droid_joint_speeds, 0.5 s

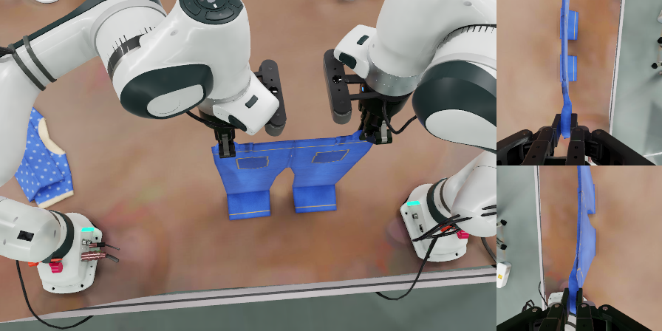R joints 46 -38 12 -124 15 80 -33, 96 -225 479, -15 -2 -99, 99 0 -15, 12. L joints -24 -11 -46 -99 -16 87 20, 96 40 476, -15 1 -99, -99 -3 15, 12. Camera -153 14 1202, 27 -2 -96, -8 -100 -1

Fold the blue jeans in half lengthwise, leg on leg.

[-0.08, 0.21, -0.11, 0.01, -0.12, 0.17, -0.19, 1.00, 0.06, 0.17, 0.07, 0.00, 0.15, 0.11, 0.13, 1.00]
